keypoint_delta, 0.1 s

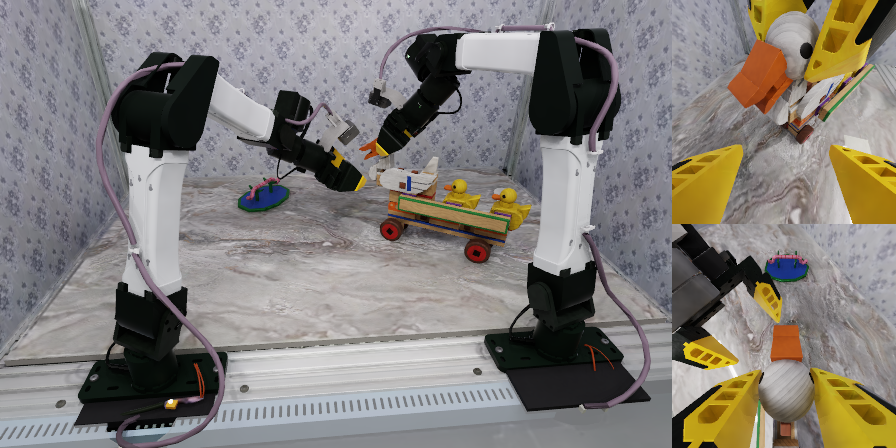R 109 297 854, -54 80 27, 47 1 88, 47. L 36 354 835, 83 47 29, 33 -2 -94, 87. Camera 510, 0 50 87, 100 0 0

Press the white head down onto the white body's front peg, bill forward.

R500505501522503534481503457 L500500500502500496499500505
